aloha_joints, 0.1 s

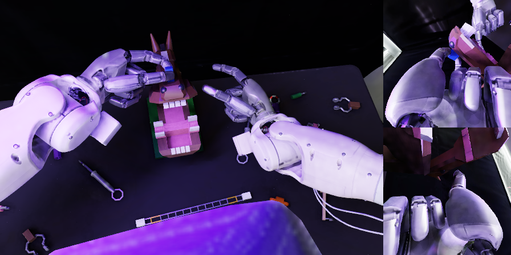R joints 69 -43 -6 83 -4 -29 23, 566 -84 177, 42 91 5, -79 34 52, 94, tips -61 -40 194, -64 -156 199, -27 -77 97, -7 -80 92, 12 -87 82. L joints 83 -47 5 94 -20 -5 -14, 518 8 311, -8 -98 -15, 82 2 -58, 20, tips -45 77 188, -44 112 194, -27 81 96, -7 82 90, 12 88 79. Camera 173 13 798, 42 -6 -91, -13 -99 0
[1.454, -0.826, 0.082, 1.642, -0.346, -0.088, -0.244, 0.22, -0.045, 0.077, 0.188, -0.044, 0.112, 0.194, -0.027, 0.081, 0.096, -0.007, 0.082, 0.090, 0.012, 0.088, 0.079, 1.206, -0.754, -0.107, 1.451, -0.069, -0.507, 0.406, 1.00, -0.061, -0.040, 0.194, -0.064, -0.156, 0.199, -0.027, -0.077, 0.097, -0.007, -0.080, 0.092, 0.012, -0.087, 0.082]

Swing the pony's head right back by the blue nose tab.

[1.474, -0.802, 0.094, 1.595, -0.302, -0.061, -0.291, 0.19, -0.045, 0.076, 0.188, -0.044, 0.112, 0.194, -0.027, 0.081, 0.096, -0.007, 0.082, 0.090, 0.012, 0.088, 0.079, 1.206, -0.754, -0.107, 1.451, -0.069, -0.507, 0.406, 1.00, -0.061, -0.040, 0.194, -0.064, -0.156, 0.199, -0.027, -0.077, 0.097, -0.007, -0.080, 0.092, 0.012, -0.087, 0.082]
